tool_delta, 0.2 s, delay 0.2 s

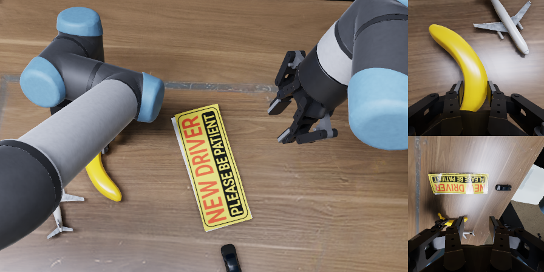R 116 670 303, -34 94 -9, 26 0 -96, 38. L -234 994 395, -6 90 -44, -99 0 14, 35. Camera 1025, 0 92 38, 100 0 0

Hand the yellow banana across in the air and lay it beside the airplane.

R500500500500500500501 L500500501500500500522
